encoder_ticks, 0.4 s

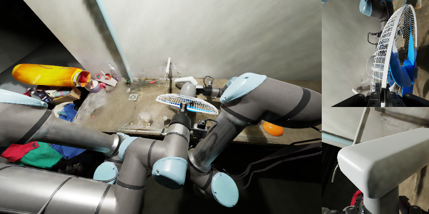R joints 61 -53 90 -46 -21 81, 619 -186 154, 16 99 -5, 28 -10 -95, 62. L joints -6 -115 130 -121 -28 -169, 329 -95 355, 86 -23 -45, -46 0 -89, 8. Camera 91 -16 746, 50 8 -86, 8 -100 -5
2737,1448,3070,1524,1814,2974,62,1974,736,3530,672,1732,124,8

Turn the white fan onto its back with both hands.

2718,1373,3118,1255,1777,3226,23,2018,732,3632,349,1700,315,0
